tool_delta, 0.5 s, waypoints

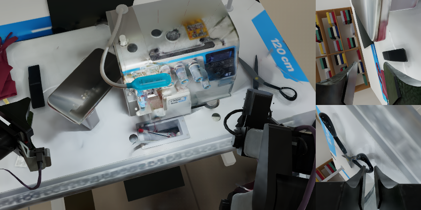R 275 757 381, 51 70 51, -54 72 -45, 14. L -318 657 338, 54 32 78, -17 95 -27, 45. Camera 779, 0 88 47, 100 0 0

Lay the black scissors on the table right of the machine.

R497502499499498499513 L500500500500500500499
